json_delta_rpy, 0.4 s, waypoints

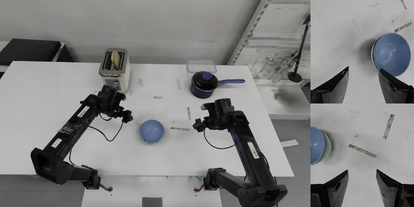R 238 -225 152, 31 37 -88, 32 -91 -27, 45. L 280 132 149, 19 -46 -87, -50 -80 31, 49. Camera -107 8 883, 54 -2 -84, 0 -100 2

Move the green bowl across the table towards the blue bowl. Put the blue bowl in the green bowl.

{"done": true}
